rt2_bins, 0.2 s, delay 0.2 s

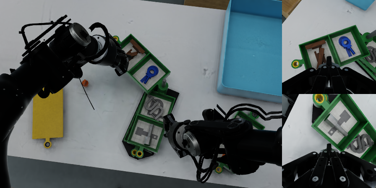R 306 -70 66, 13 22 -97, 85 48 22, 0. L 509 78 139, 25 -43 -87, -86 -50 0, 0. Camera 174 -2 1019, 25 3 -97, 11 -99 0

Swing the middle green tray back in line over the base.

0 128 130 128 128 128 128 255 128 128 128 128 128 128 255
